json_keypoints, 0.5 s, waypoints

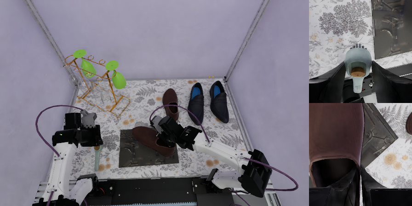R 216 -72 147, 45 38 -81, 77 -63 14, 5. L 200 283 158, 43 -23 -87, -9 -97 21, 43. Camera -123 -7 973, 56 -1 -83, -2 -100 0
{"right": {"points": [162.4, -116.6, 243.8, 206.8, -63.7, 144.9, 225.9, -79.3, 148.3]}, "left": {"points": [148.3, 310.7, 262.8, 197.1, 252.8, 164.6, 202.6, 313.8, 151.4]}}

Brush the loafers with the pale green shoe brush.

{"right": {"points": [166.9, -111.6, 244.0, 216.4, -56.3, 149.2, 231.7, -68.8, 152.0]}, "left": {"points": [148.6, 310.2, 263.2, 199.0, 273.5, 160.1, 200.7, 293.0, 156.0]}}
